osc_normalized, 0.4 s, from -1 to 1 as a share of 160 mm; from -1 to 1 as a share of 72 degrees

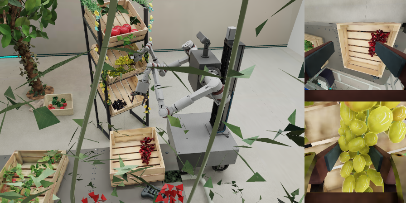R 588 -582 412, 53 -55 -65, 16 -69 71, 51. L 551 176 409, 33 12 -94, -94 -2 -33, 76. Camera 582 1624 1419, -8 -82 -56, -99 10 0

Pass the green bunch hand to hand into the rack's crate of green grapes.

[0.013, -0.015, -0.019, 0.000, 0.000, 0.000, 0.72, 0.000, 0.000, 0.000, 0.000, 0.000, 0.000, -1.00]
